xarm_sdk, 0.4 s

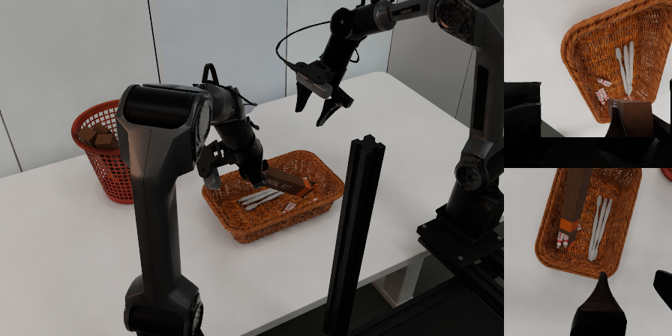R 344 -171 192, 8 35 -93, 95 25 18, 54. L 260 13 162, 16 -40 -90, 94 -22 27, 24. Camera -431 415 829, 67 -38 -63, -49 -87 0
right.set_servo_cartesian([344.2, -170.9, 191.9, 169.4, -18.5, 108.3])
right.set_gripper_position(462)
left.set_servo_cartesian([259.8, 12.7, 161.9, 163.4, 20.0, 70.8])
left.set_gripper_position(201)

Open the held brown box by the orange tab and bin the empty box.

right.set_servo_cartesian([341.6, -167.8, 191.3, 170.4, -19.7, 108.9])
right.set_gripper_position(469)
left.set_servo_cartesian([261.2, 10.5, 164.1, 162.7, 20.0, 70.5])
left.set_gripper_position(169)
